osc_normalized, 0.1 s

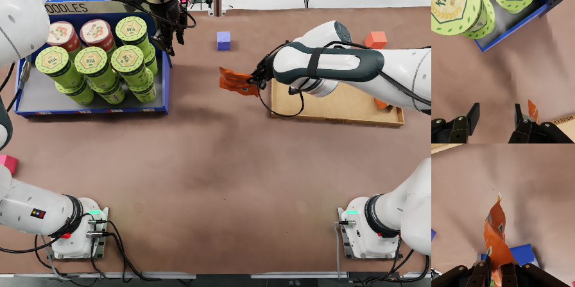R 449 -100 227, 18 54 -82, -95 32 1, 15. L 473 143 366, -8 -7 -99, 84 -53 -3, 50. Camera -91 13 1034, 35 1 -94, 0 -100 -1

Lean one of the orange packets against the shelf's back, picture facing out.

[0.027, 0.120, -0.002, 0.000, 0.000, 0.000, 1.00, 0.024, -0.062, -0.055, 0.013, -0.025, 0.053, -0.11]
